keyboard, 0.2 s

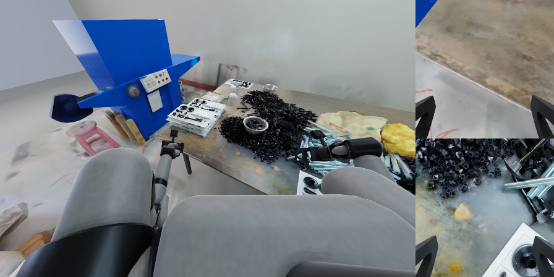R 503 496 355, -4 86 50, 100 1 6, 89. L -236 612 528, -15 64 75, 97 23 0, 89. Base. Camera 685, 0 72 70, 100 0 0

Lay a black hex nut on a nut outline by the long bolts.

B 10 2 0.6
